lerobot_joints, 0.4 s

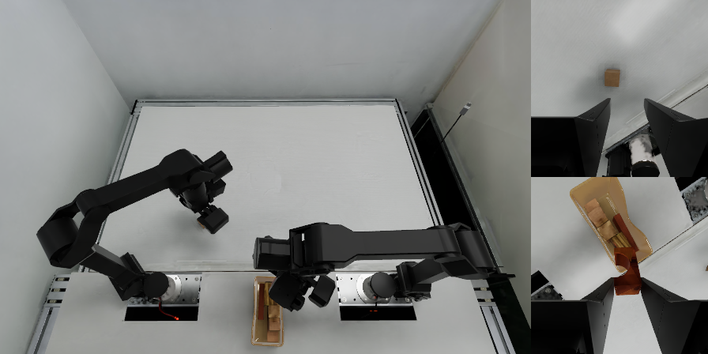R joints -4 97 87 -69 -3 -58, -2 -37 152, -5 19 -98, 55 83 14, 26. L joints 46 91 72 -75 -1 -3, 179 199 108, -4 6 -100, -69 -72 -2, 39. Camera -119 10 828, 51 0 -86, 0 -100 0
{"right_j1.pos": -3.5, "right_j2.pos": 96.7, "right_j3.pos": 86.6, "right_j4.pos": -68.6, "right_j5.pos": -3.0, "right_j6.pos": -57.8, "right_grip.pos": 30, "left_j1.pos": 45.6, "left_j2.pos": 91.4, "left_j3.pos": 72.1, "left_j4.pos": -74.8, "left_j5.pos": -0.7, "left_j6.pos": -3.2, "left_grip.pos": 45}

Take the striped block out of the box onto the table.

{"right_j1.pos": -21.4, "right_j2.pos": 72.7, "right_j3.pos": 58.7, "right_j4.pos": -49.0, "right_j5.pos": 4.5, "right_j6.pos": -39.1, "right_grip.pos": 0, "left_j1.pos": 18.2, "left_j2.pos": 92.7, "left_j3.pos": 73.6, "left_j4.pos": -69.6, "left_j5.pos": -3.3, "left_j6.pos": -48.0, "left_grip.pos": 45}
